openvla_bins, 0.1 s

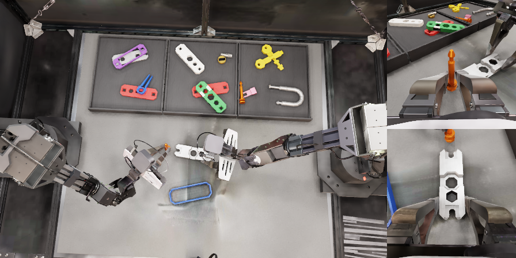R 36 81 1055, -66 5 75, 19 -95 23, 36. L -86 60 1031, 63 -54 55, 72 67 -16, 8. Camera 1061, 0 -23 -97

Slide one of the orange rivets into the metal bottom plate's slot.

128 128 128 128 128 128 0 129 129 130 127 128 127 0
